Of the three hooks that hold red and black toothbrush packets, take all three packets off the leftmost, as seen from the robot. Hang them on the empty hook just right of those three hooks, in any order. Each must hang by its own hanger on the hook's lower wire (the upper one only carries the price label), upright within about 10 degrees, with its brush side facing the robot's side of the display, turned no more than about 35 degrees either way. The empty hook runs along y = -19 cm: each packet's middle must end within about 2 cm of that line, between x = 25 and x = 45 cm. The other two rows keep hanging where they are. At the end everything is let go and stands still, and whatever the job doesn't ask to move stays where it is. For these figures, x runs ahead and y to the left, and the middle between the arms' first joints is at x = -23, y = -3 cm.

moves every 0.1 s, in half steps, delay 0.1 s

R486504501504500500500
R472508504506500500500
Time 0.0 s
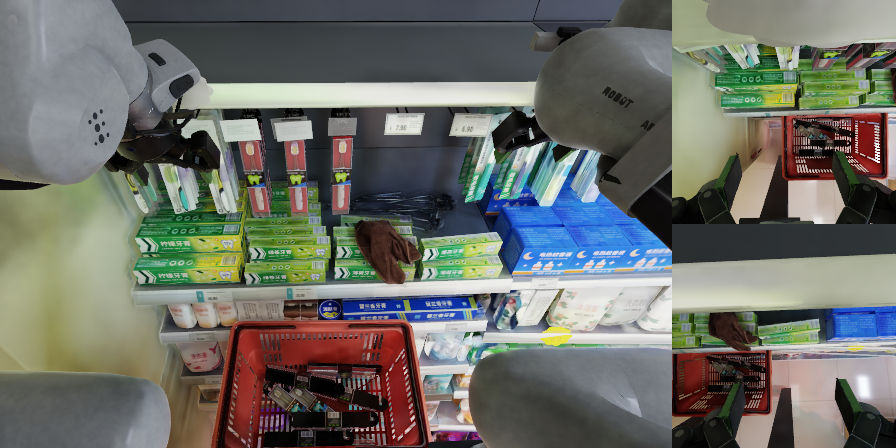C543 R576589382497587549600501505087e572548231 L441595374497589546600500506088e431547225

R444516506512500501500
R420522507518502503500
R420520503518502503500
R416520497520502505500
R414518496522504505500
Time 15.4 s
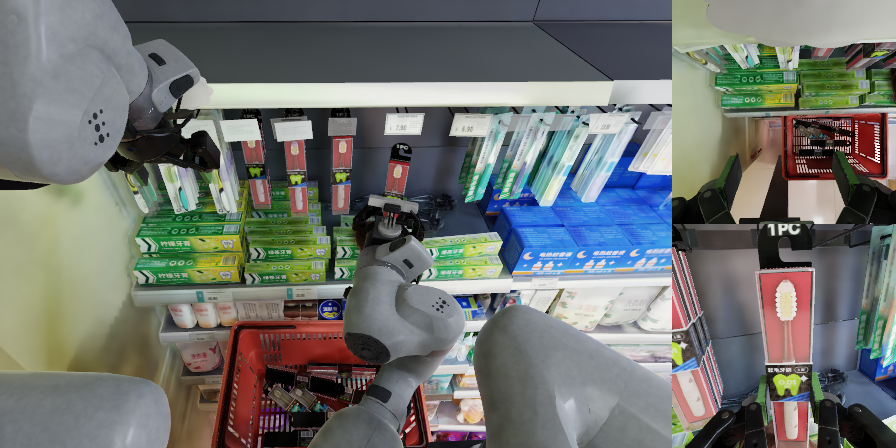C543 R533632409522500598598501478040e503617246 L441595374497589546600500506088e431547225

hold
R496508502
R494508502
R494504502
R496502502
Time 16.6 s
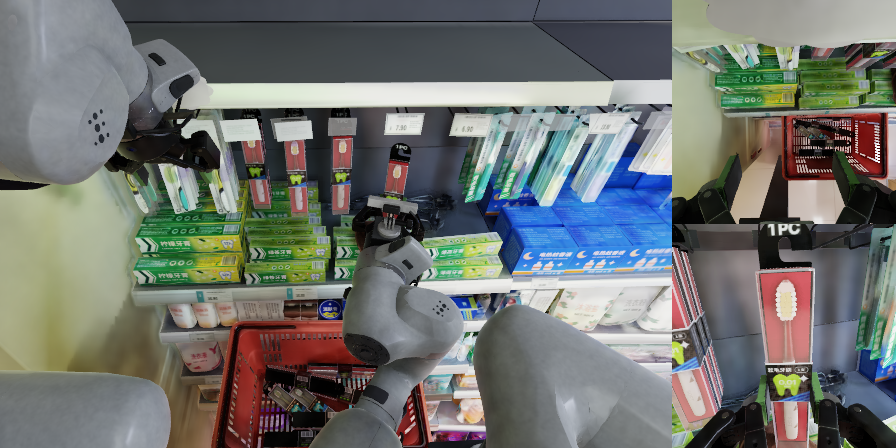C543 R532632409522500598598501478040e503617246 L441595374497589546600500506088e431547225

R499462508e475452524
R497458508e474442528
R499462508
R499472510496498504490
R499480510496498504490
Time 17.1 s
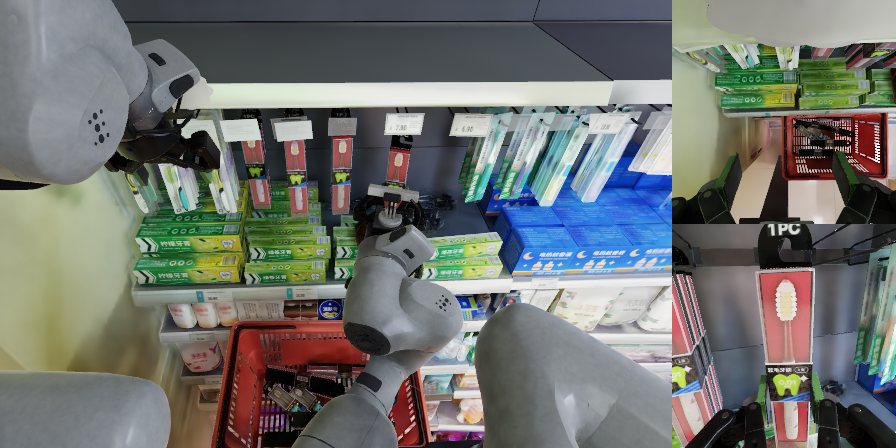C543 R533625411522498597597500478040e500613249 L441595374497589546600500506088e431547225

R498490506494498502490
R496498504
R492500501
R490502501
R490502501
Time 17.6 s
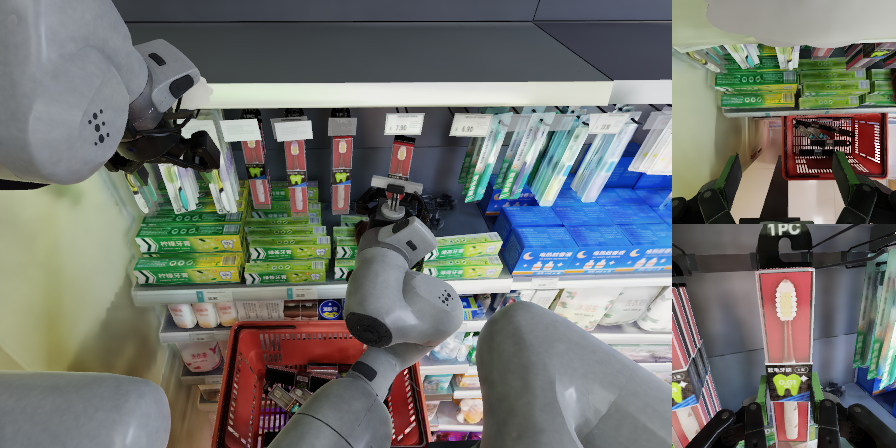C543 R534623412523499597597501477040e498608252 L441595374497589546600500506088e431547225

R490502501
R494500500
hold
hold
R504502498
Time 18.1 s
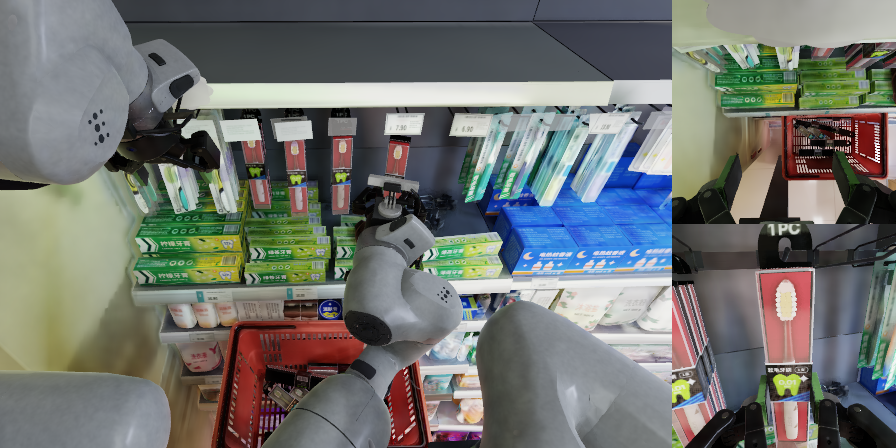C543 R532623412521500598598500479040e497606253 L441595374497589546600500506088e431547225

R504500498
R504500496
R502498496
hold
hold
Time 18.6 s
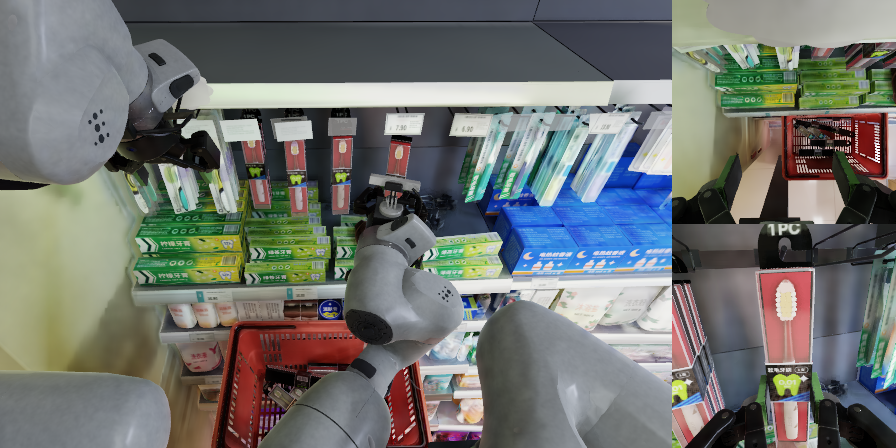C543 R533623412522501598598500478040e497605253 L441595374497589546600500506088e431547225

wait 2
R500498502
R502494506
R505492510
R507490516
R507492520
R508496524
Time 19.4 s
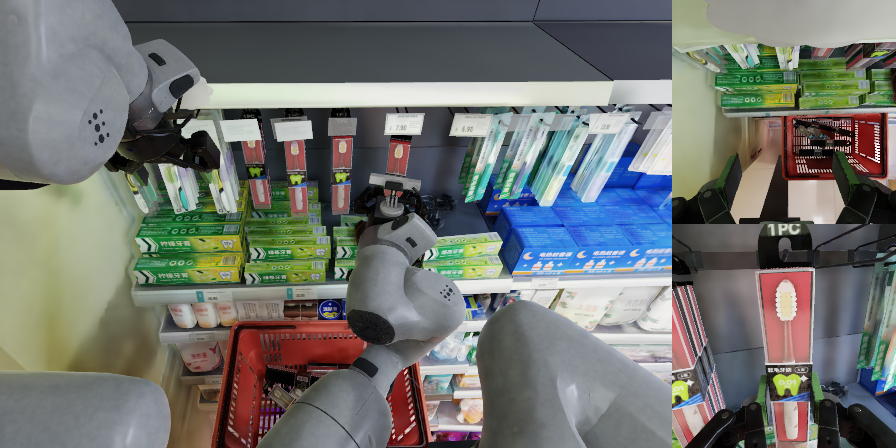C543 R533622413521500598598499479040e497605254 L441595374497589546600500506088e431547225

R506502526
R500506528
R496508530
R494510530
R494506526
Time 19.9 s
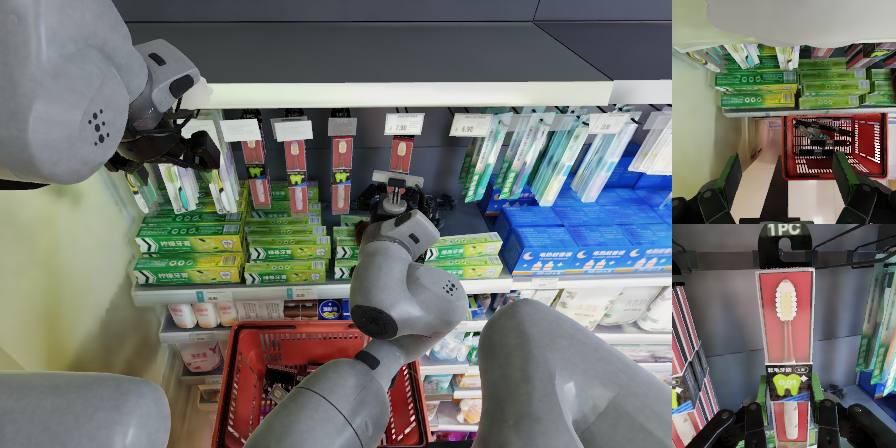C543 R534622415521500598598499479040e495605258 L441595374497589546600500506088e431547225

R493504522
R495504520
R495502516
R497500516
R497500516
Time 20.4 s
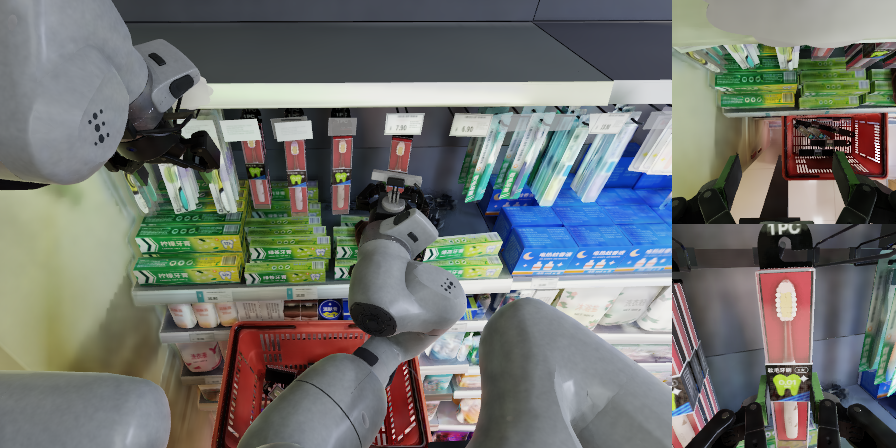C543 R534623416521500598598499479040e494605260 L441595374497589546600500506088e431547225

R497500514
R497500512
R498500506
hold
hold
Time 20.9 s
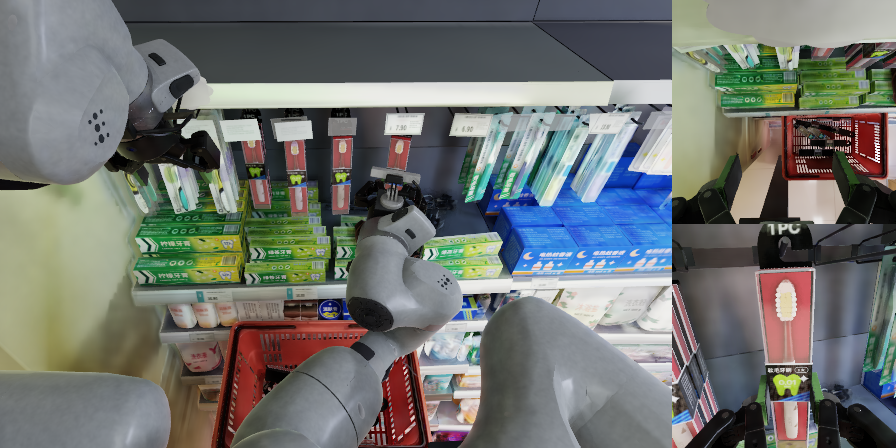C543 R533623418522501598598501478040e493605262 L441595374497589546600500506088e431547225

R500498496
R500498496
R500498496
R500498496
R500498496
R500498496
R500498496
R500498496
R500500502
R501502508
R501504518
R500506528
R501504542
R500502556
R500500564
R500500568
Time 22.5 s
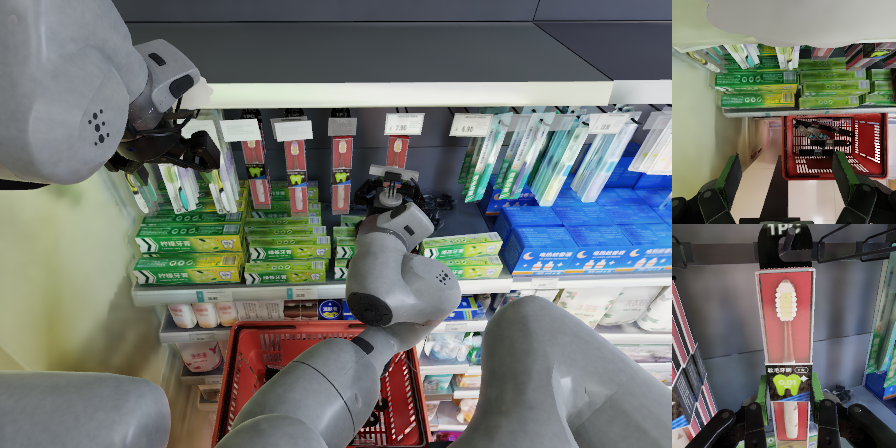C543 R533624420521501598598500479040e492605265 L441595374497589546600500506088e431547225

R498500568
R498500566
R498500564
R498500562
R498500562
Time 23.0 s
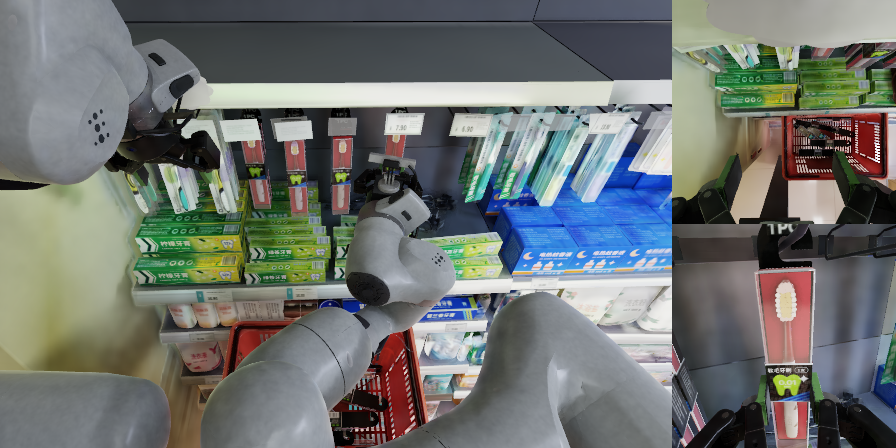C543 R533624430522502598598501478040e489604277 L441595374497589546600500506088e431547225

R500500560
R499502552
R499502542
R500502532
R499502522
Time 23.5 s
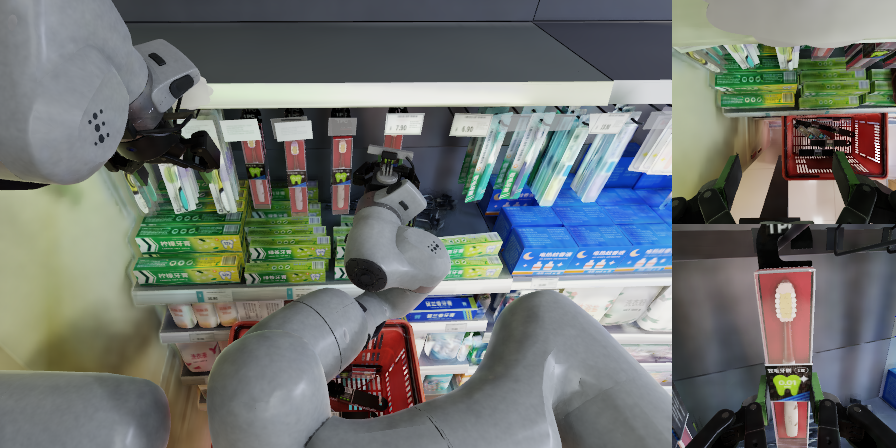C543 R533625437522502598598502478040e487604284 L441595374497589546600500506088e431547225

R499502518
R499502516
R499502516504502498522
R501502516502502498522
R501502512502502498522
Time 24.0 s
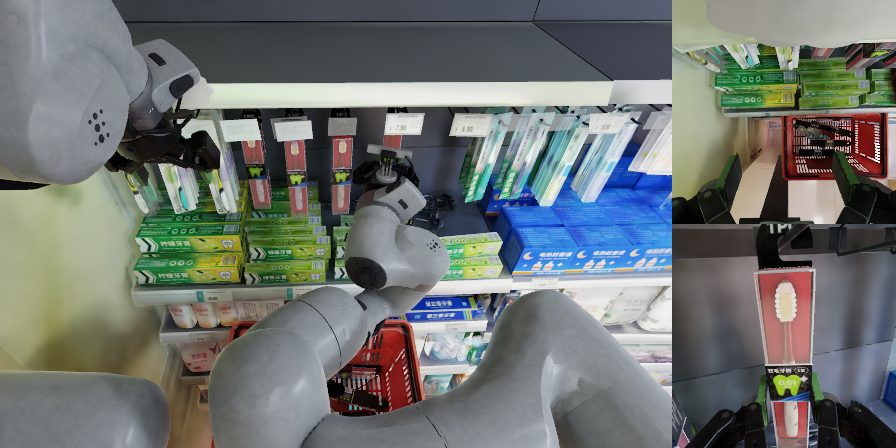C543 R533625438522501598598501478043e487605285 L441595374497589546600500506088e431547225

R499500508502500500515
hold
hold
R504498496
R504498496
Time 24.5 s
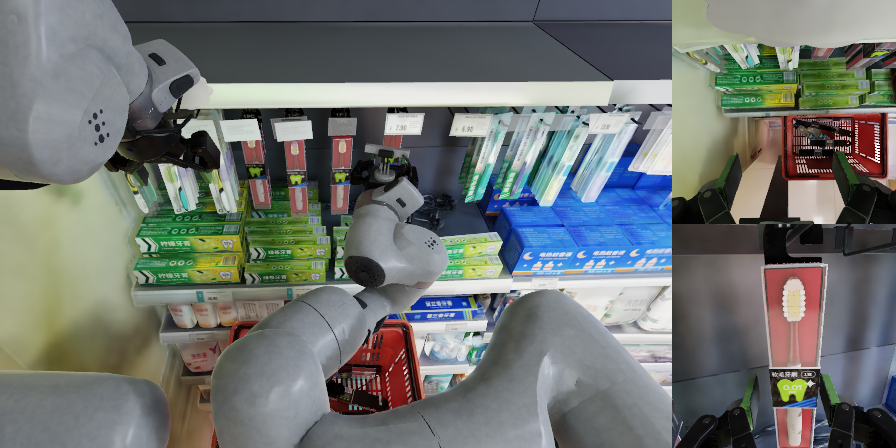C543 R533625440521500598598499479062e487608287 L441595374497589546600500506088e431547225

R504498496
R504498496
R502498496
R502500496
R499502480
R498502464
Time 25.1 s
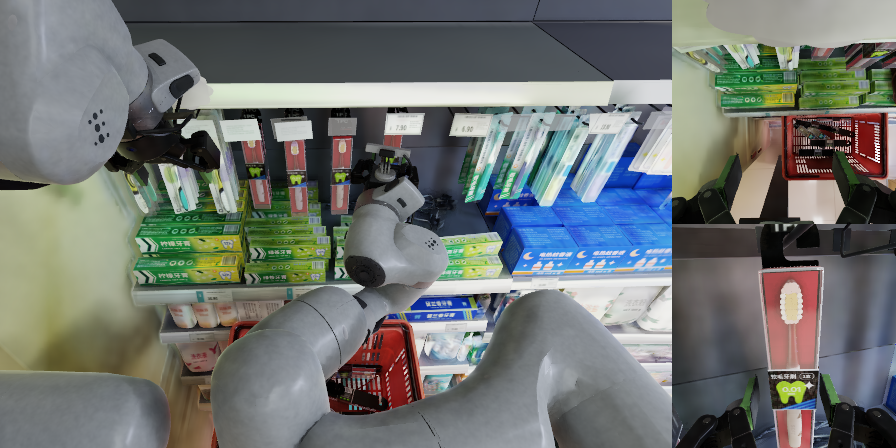C543 R533625440522499598598500478062e488608286 L441595374497589546600500506088e431547225

R498502436
R498504408
R498504412
R502506404
R506504399
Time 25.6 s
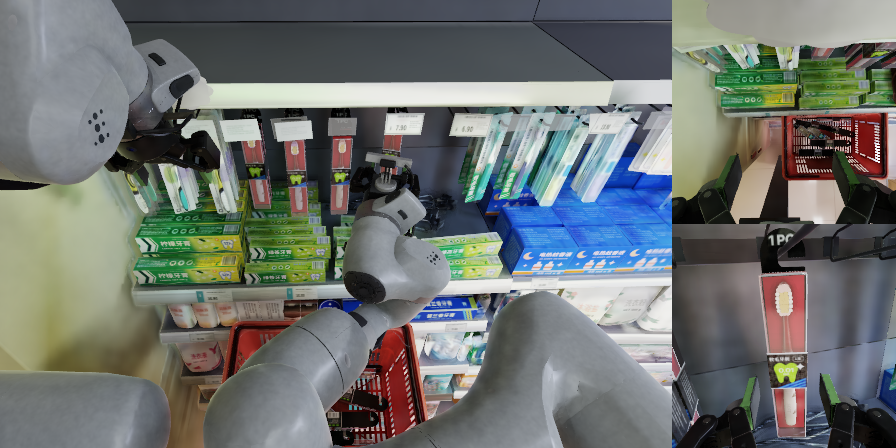C543 R532624431521499598598501479062e489609276 L441595374497589546600500506088e431547225

R510506407
R508506401
R505508397
R504508404
R475510417496496498500
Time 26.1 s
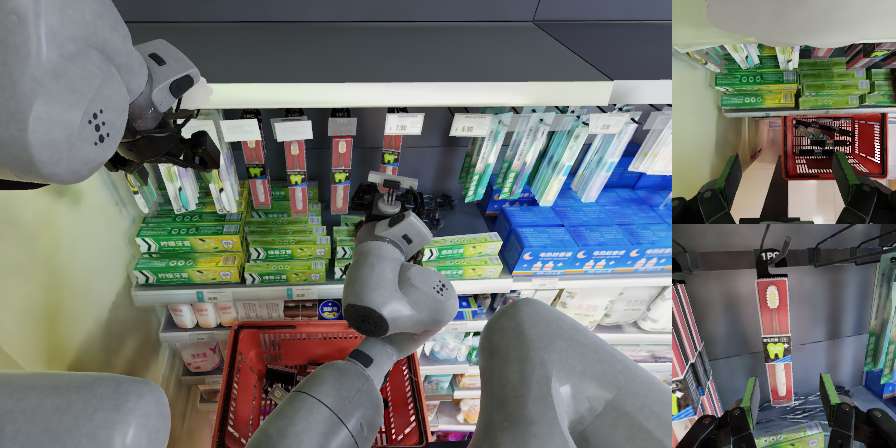C543 R532624415522498598598502478062e496610257 L441595374497589546600500506088e431547225

R449508431496494498500
R432506446496492496500e574522407
R420502465498492494500e564532430
R413500480499490490500
R403502494501490490500
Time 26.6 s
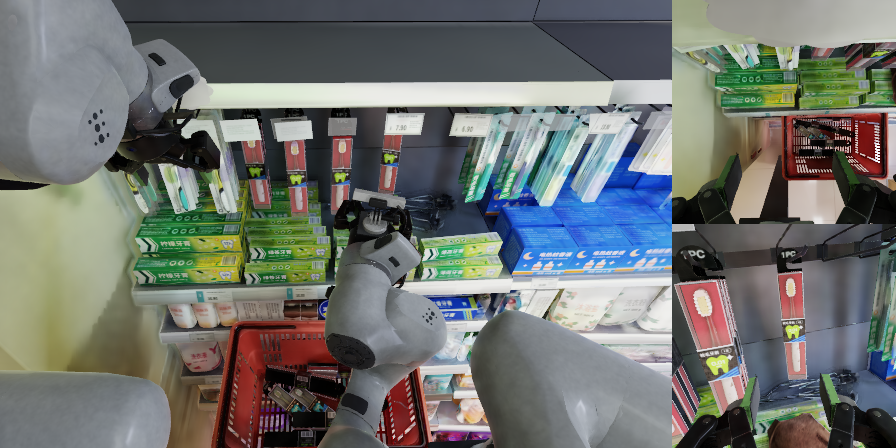C543 R522625404518501598598505482062e509612238 L441595374497589546600500506088e431547225

R424498503501492490500
R422494505501492490500
R418494503501492488500
R406496500501492488500e518544497
R420498499499494488500
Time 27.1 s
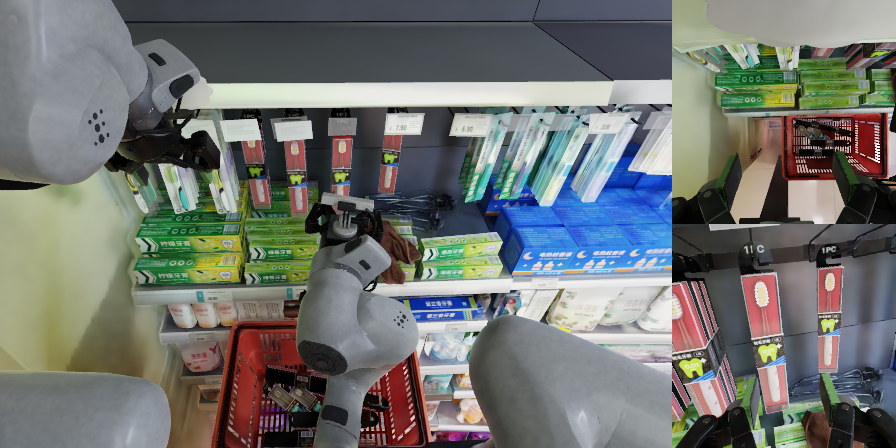C543 R508625403513501599599506487062e513617234 L441595374497589546600500506088e431547225

R416498497501492488500
R412496498501492486500
R404496498501490486500
R422496499501494486500
R420496497501492486500
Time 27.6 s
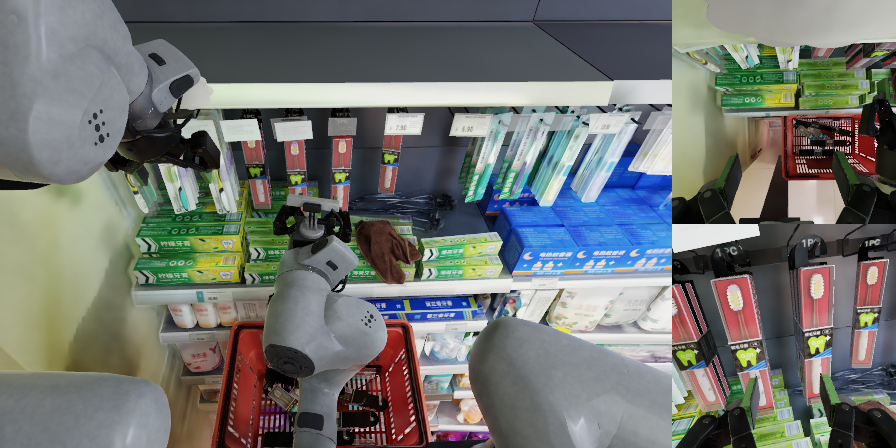C543 R492625402507501600599507493062e515621234 L441595374497589546600500506088e431547225

R416494497503492484500
R406490498503492484500
R426490501505494488500
R424490507505494490500
R427492515505494492500
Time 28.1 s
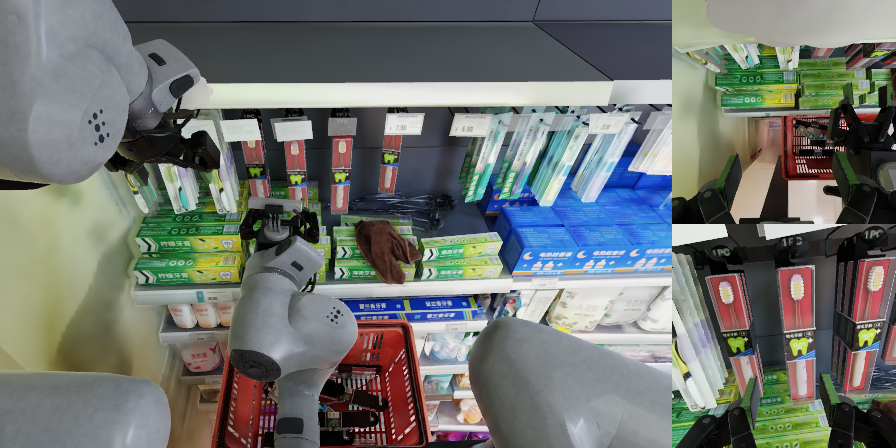C543 R477626401502502600600504498062e514621234 L441595374497589546600500506088e431547225

R427492519505494492500
R433492522505496492500
R450492531505498492500
R464494536505498492500
R474494540505498490500
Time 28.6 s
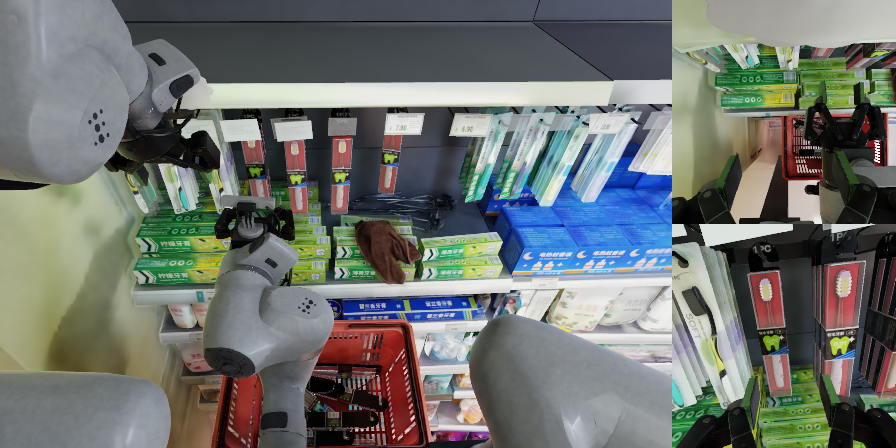C543 R466625402498503600600505502062e511620237 L441595374497589546600500506088e431547225

R480494537505498490500
R480494533507498490500
R480492529507496490500
R478492525507496492500
R480492525507496492500
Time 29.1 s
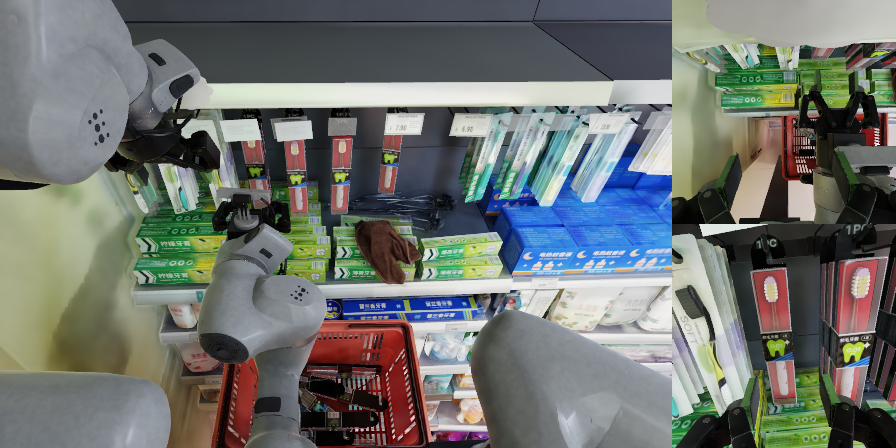C543 R464626407499503600600504501062e507619241 L441595374497589546600500506088e431547225

R481492521505496492500e483504523
R483492517505496492500e487504519
R487492513505496492500
R489492509505496492500
R486494507506496494500
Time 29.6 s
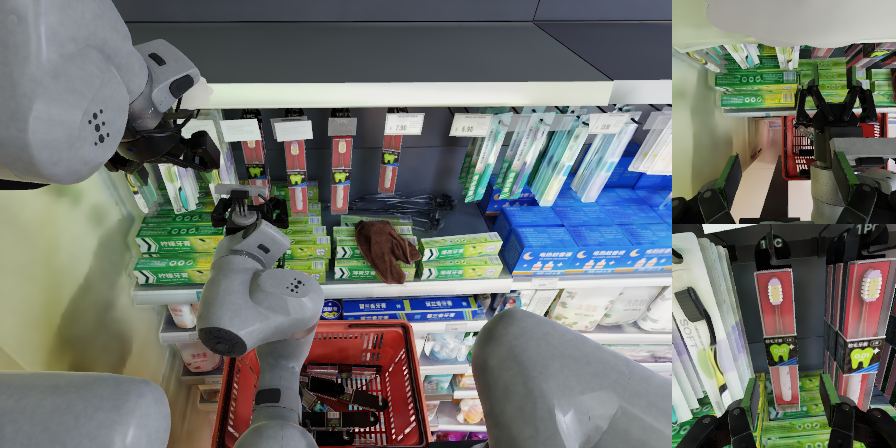C543 R463625409499502600600504501062e505619244 L441595374497589546600500506088e431547225

R486494507506496494500
R490494507504496494500
R497494508504498494500
R500494506
R500496504
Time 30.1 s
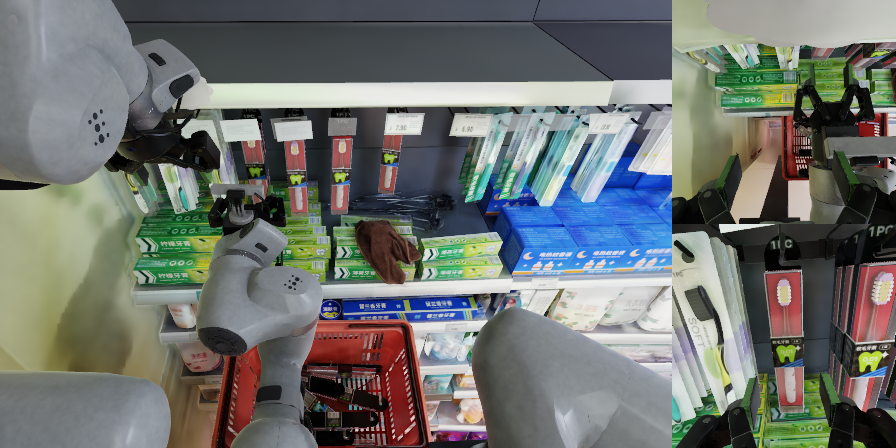C543 R461625410497501600600502503062e505619244 L441595374497589546600500506088e431547225

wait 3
R504498500
R504498500
R504498500
R504498500
R504498500
R504498500
R503498508
R503498516
R502498532
R499498548
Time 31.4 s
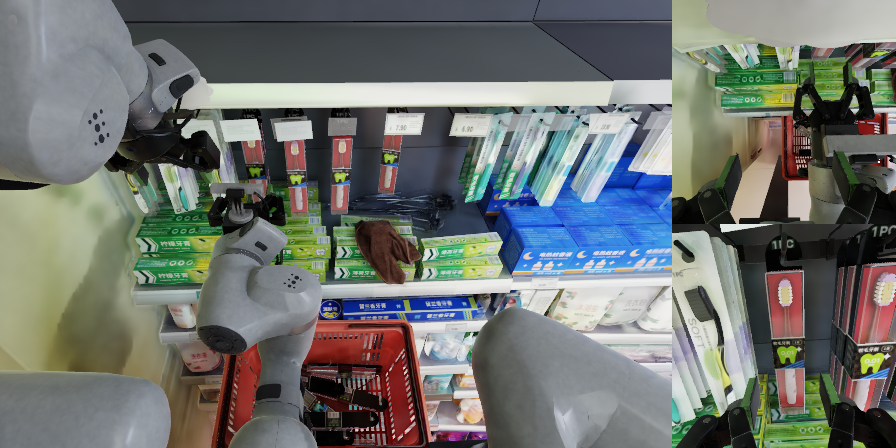C543 R461625410497501600600501503062e504619245 L441595374497589546600500506088e431547225

R496498564
R493496575
R490496569
R490496561
R489498541
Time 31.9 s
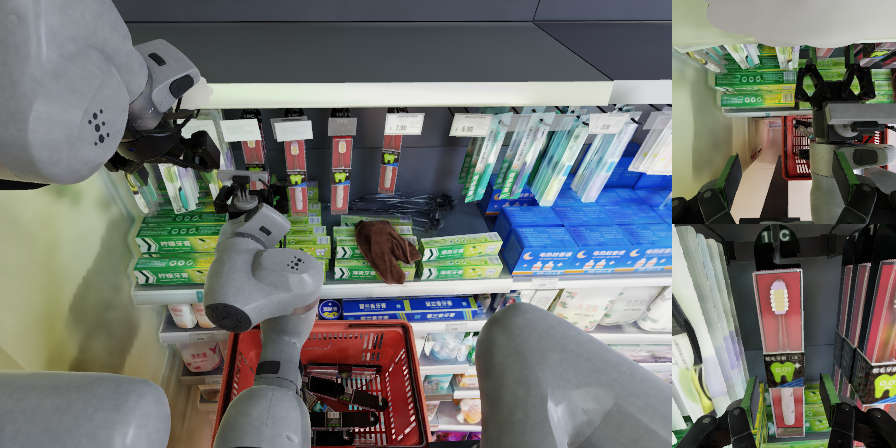C543 R462625420498501600600502502062e499619253 L441595374497589546600500506088e431547225

R490498525
R491496513
R492494506
R494494504
R496494504
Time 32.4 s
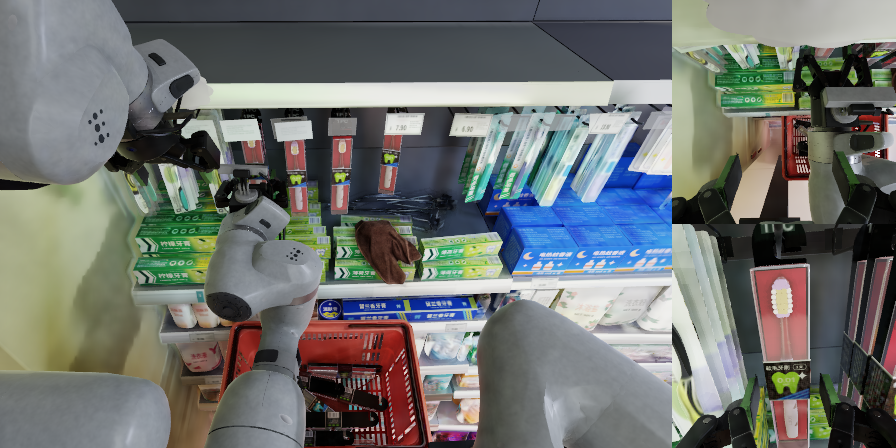C543 R461626424498501600600502502062e497618257 L441595374497589546600500506088e431547225

R496492504
R496494506
R498496506504498496460
R500498506504500496460
R502500506502500496460
R502500504502500496460
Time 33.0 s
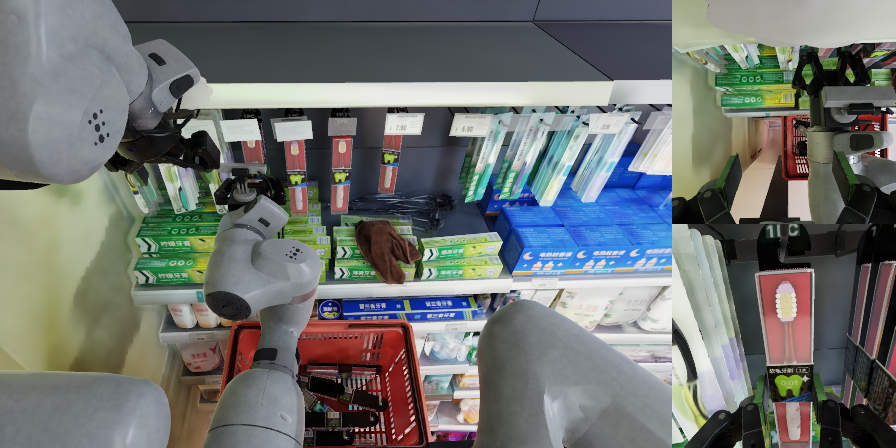C543 R460625424497501600600502503042e496618258 L441595374497589546600500506088e431547225

R502500502502500496461
R500500500502500498461
R500500500502500498461
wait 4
R504496494
R505492490
R507492478
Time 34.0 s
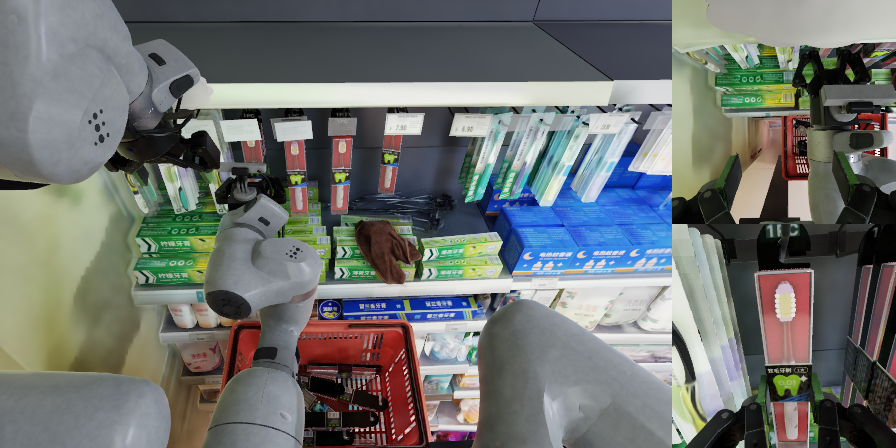C543 R460625425497501600600501503040e496618258 L441595374497589546600500506088e431547225

R506494468
R507494457
R509496449
R509494447
R511494449
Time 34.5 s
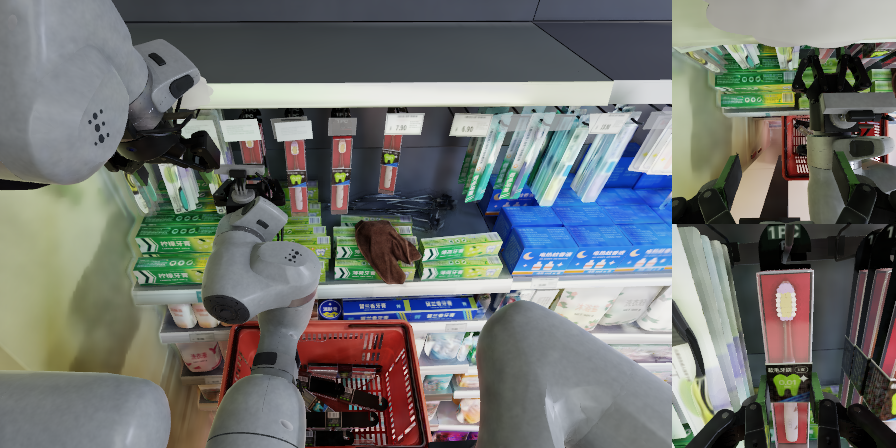C543 R460624422497501600600501503040e498618255 L441595374497589546600500506088e431547225

R511494453
R511492459
R511492459
R511492457
R513496451
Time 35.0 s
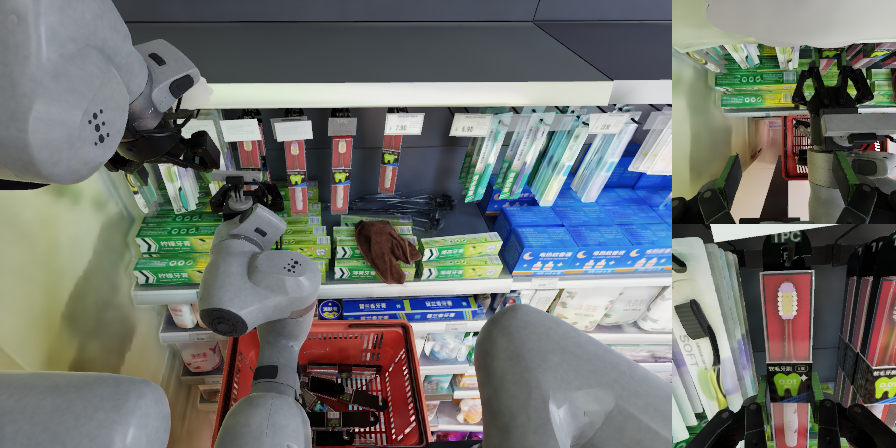C543 R460622416496500600600500504040e501618250 L441595374497589546600500506088e431547225

R515498445
R535512450e537492448
R555528456e537500450
R580544467
R601560476496506506490
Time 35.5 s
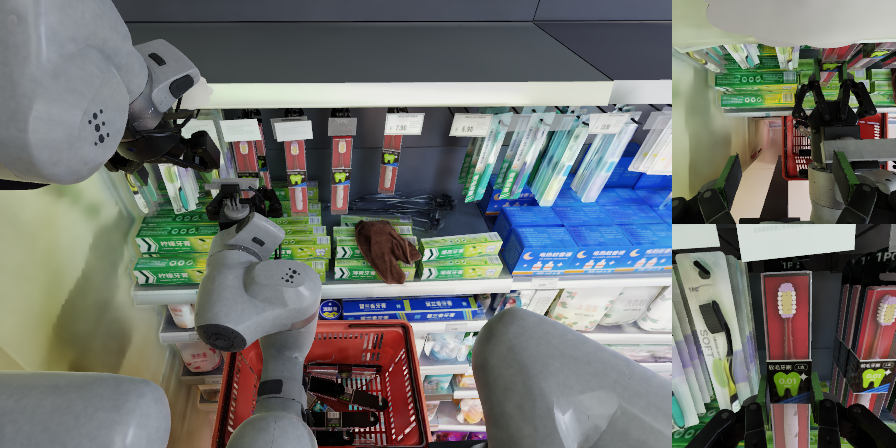C543 R460621409496499600600498504040e505619244 L441595374497589546600500506088e431547225

R599566482496506506490
R616552489496510506490
R638554495495516508490
R658558498493522510490
R652558498491524513490
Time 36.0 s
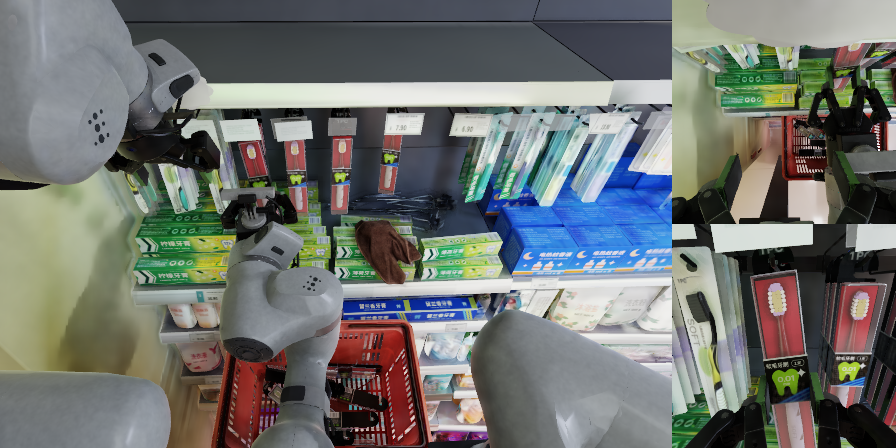C543 R466622407492496600600495507040e507621242 L441595374497589546600500506088e431547225

R644558499491526515490
R636560499489526517460
R632560500489526517460
R630560502489526517460
R630560502489526517490
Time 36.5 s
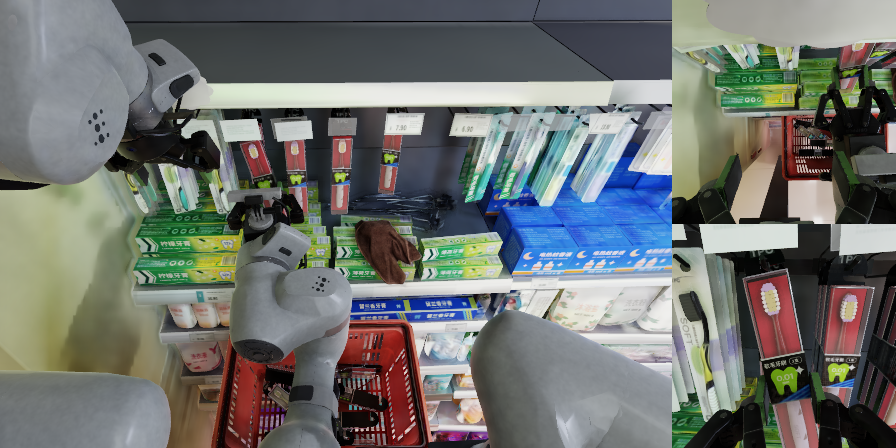C543 R469622407492495600599493508042e508622242 L441595374497589546600500506088e431547225

R630560502489526517490
R630560502489526517490
R630560502489526517490
R630560502489526517490
R630560502489526517490
R630560502489526517490
R630560502489526517490
R500500500500500500490
hold
R490502501
R496502500
R504502502
R510502505
R512500505
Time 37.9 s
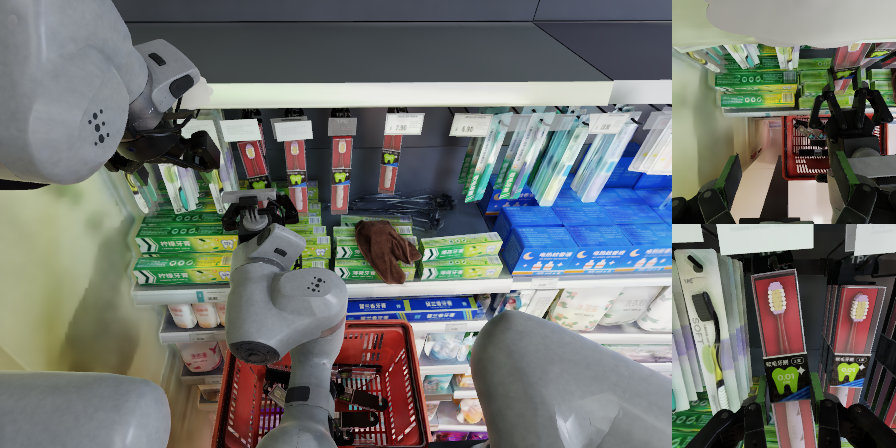C543 R466622406490495599599494510040e508622242 L441595374497589546600500506088e431547225

R512500505
R510500507498504500490
R511504509498504502490
R507508510498506506490
R501510510497504508490
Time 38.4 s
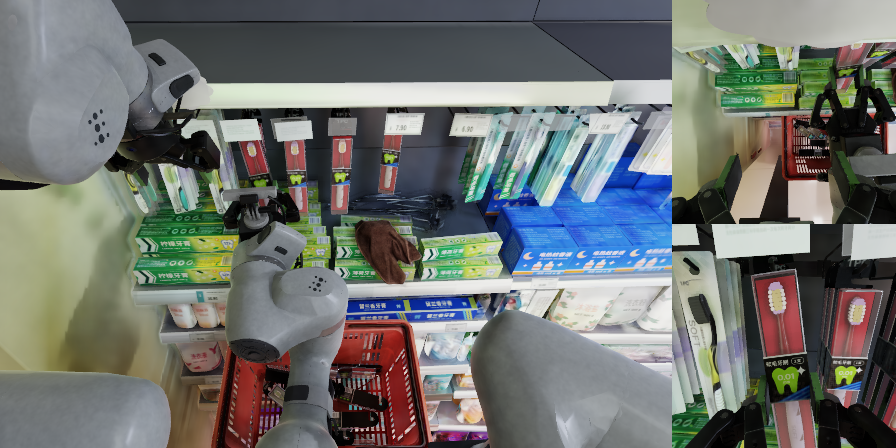C543 R467621407491495599599493509040e508622242 L441595374497589546600500506088e431547225

R499510510497506510490
R497510510499506512490
R495508510499506514490
R493506512499504516490
R493504512499504516490
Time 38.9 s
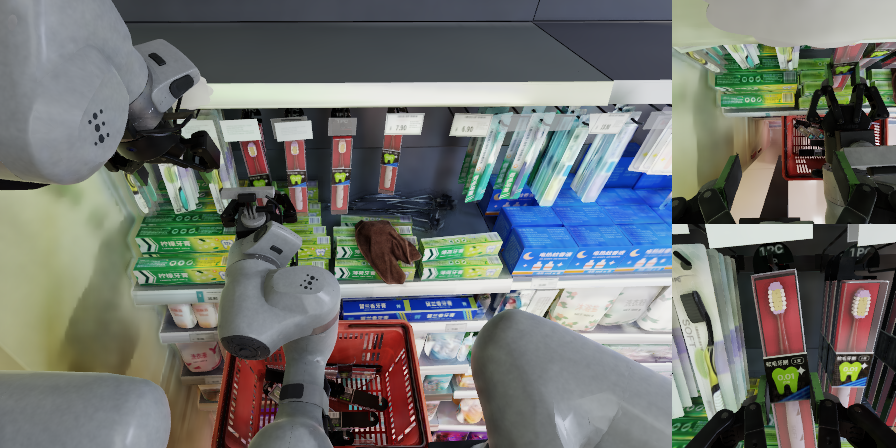C543 R465623409494496600600497506040e507622243 L441595374497589546600500506088e431547225

R493502512499504516490
R495504512499506514490
R497504512499506514490
R497504510499504512490
R499502510499504512490
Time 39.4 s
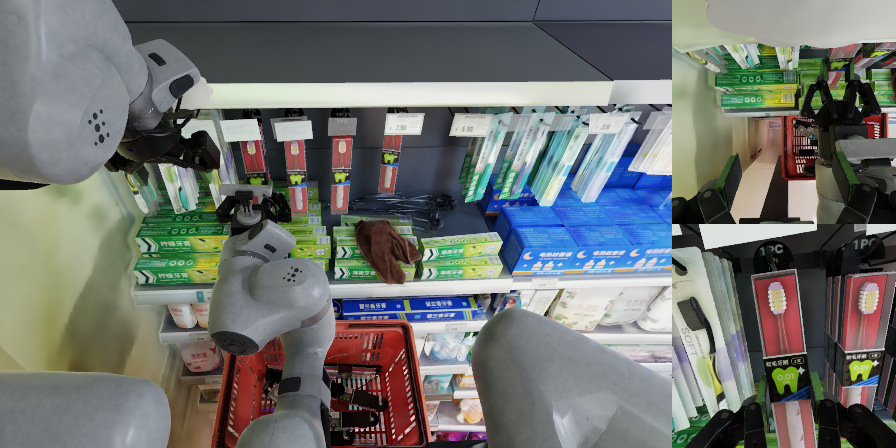C543 R464623411496496600600503504040e505621245 L441595374497589546600500506088e431547225

R501502508499504510490
R502502504499502508490
R504502502498502506490
R506502500
R506502500
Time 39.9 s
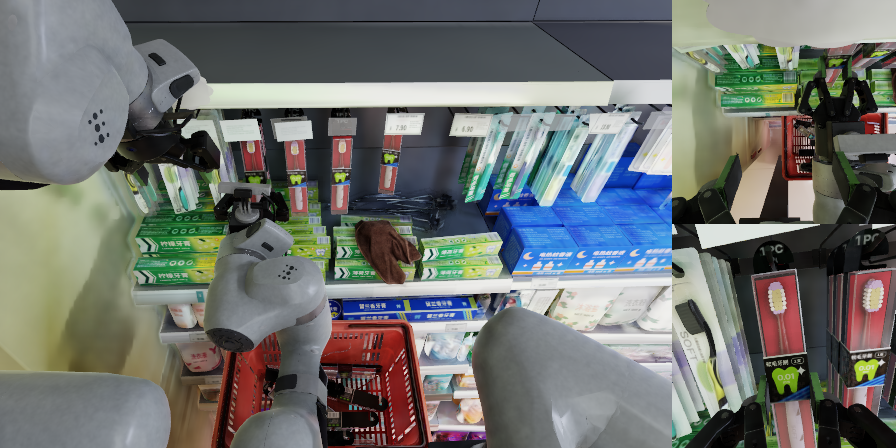C543 R463623412497496600600505503040e504621246 L441595374497589546600500506088e431547225

R506502500
R506502500
R506502500
R506502500
R508502499
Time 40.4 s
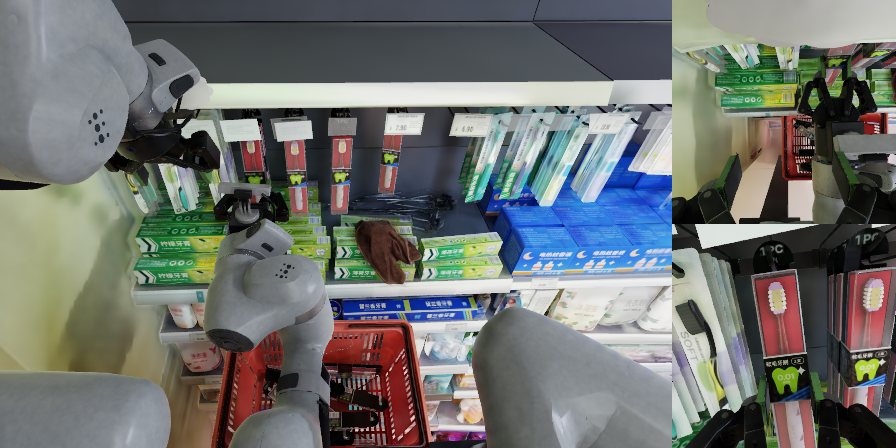C543 R462623412497496600600506503040e504621246 L441595374497589546600500506088e431547225

R508502499
R508502499
R508502499
R508502499498502504522
R508502499498502504522
R508502499498502504522
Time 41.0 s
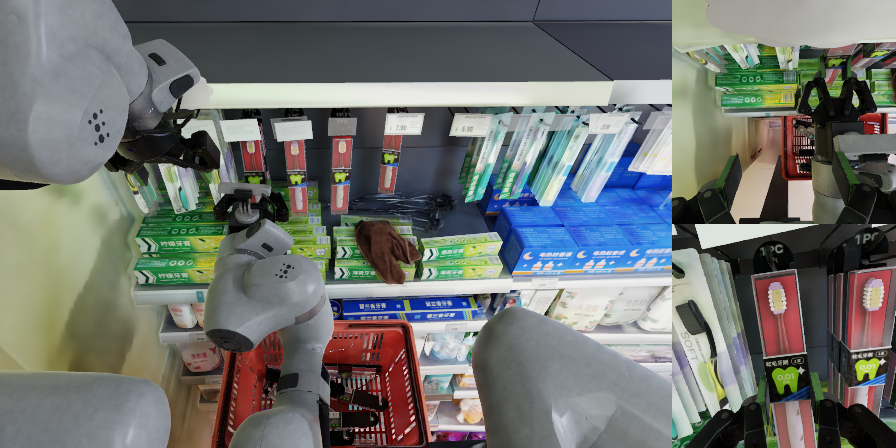C543 R463623412498495600600507503043e504621246 L441595374497589546600500506088e431547225

R502502498498500500515
R484506493
R477508491498494496500
R475508492498494496500
R477508491498494498500
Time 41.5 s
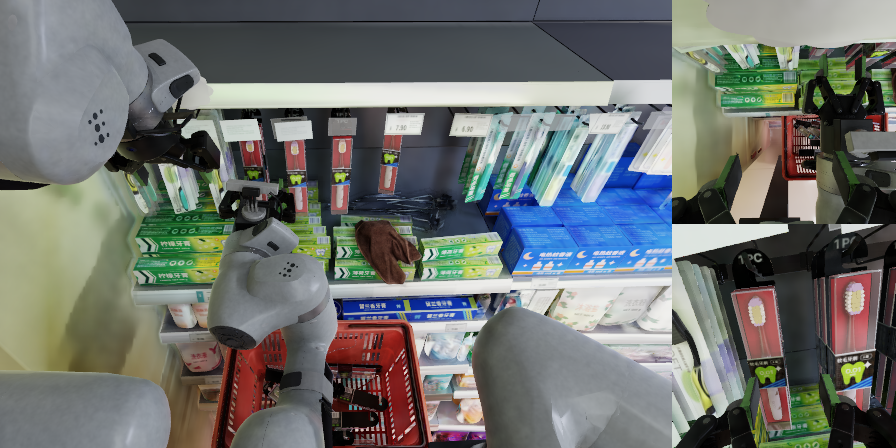C543 R466623413500495600600508500062e504621246 L441595374497589546600500506088e431547225

R484504493
R490500495
R496498496
hold
R498504494496502496500
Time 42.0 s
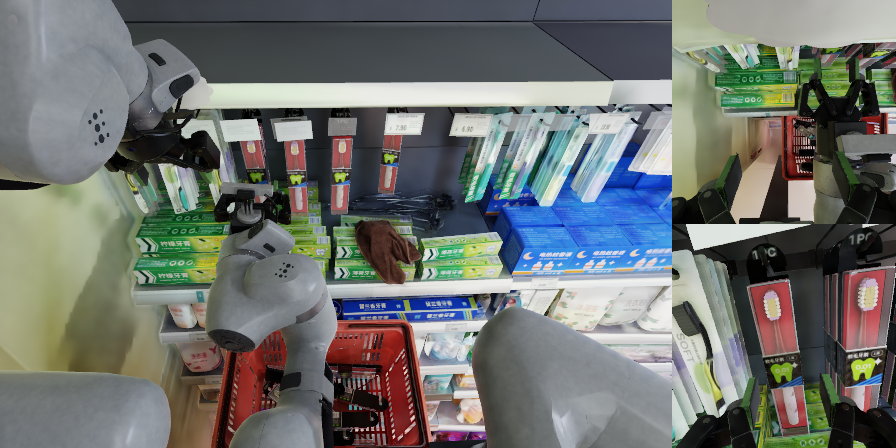C543 R463623412498495600600507503062e504621246 L441595374497589546600500506088e431547225

R497510490491502491500
R497510490492502493500
R497510486490502493500
R497512484488502493500
R497510484488504495500
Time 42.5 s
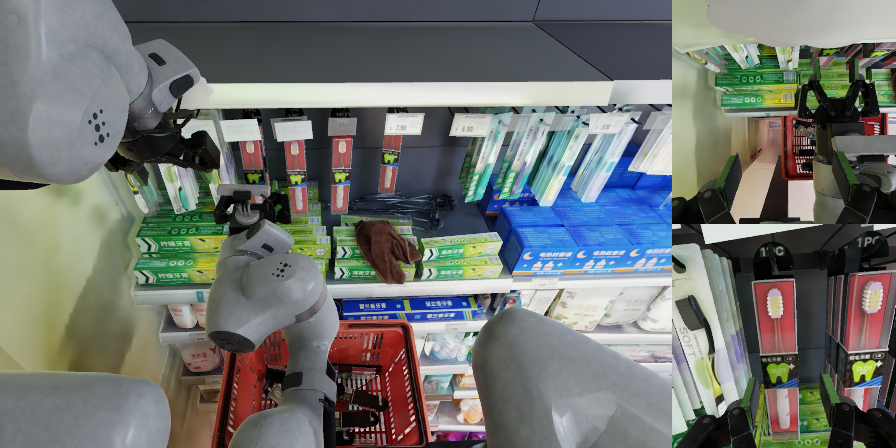C543 R463623412497495600600501503062e504621245 L441595374497589546600500506088e431547225

R499510486488504499500
R499510486486504501500
R501512488486504503500
R501512488486504505500
R501512488486504505500
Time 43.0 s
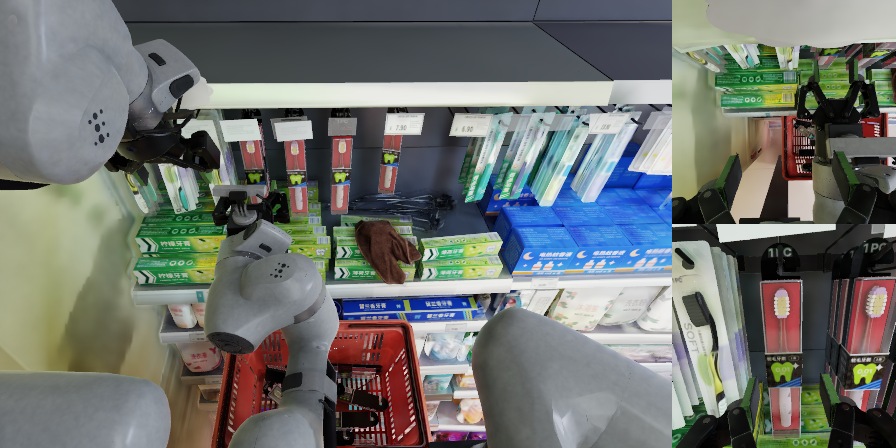C543 R463623411497495600600498503062e505620245 L441595374497589546600500506088e431547225

R499512490488502505500
R499512492488502507500
R502508494492500506500
R502506498494500504500
hold
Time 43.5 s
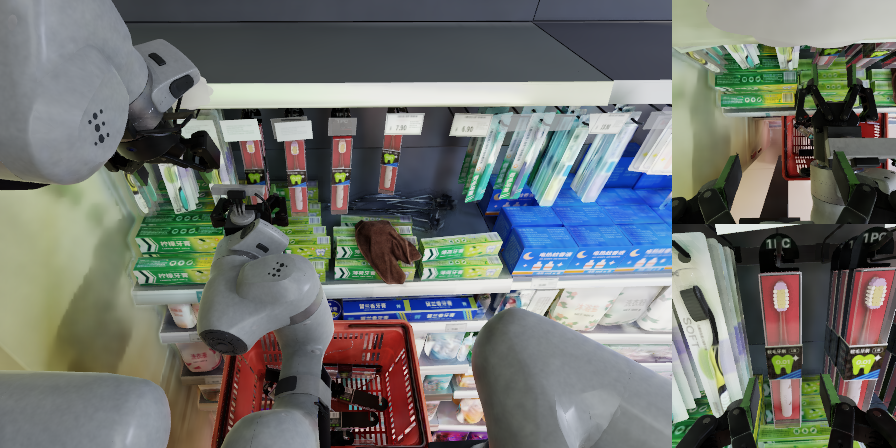C543 R462625410499500600600499501062e504615244 L441595374497589546600500506088e431547225

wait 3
R498498502
R498498502
R498498502
R498498502
R498498502
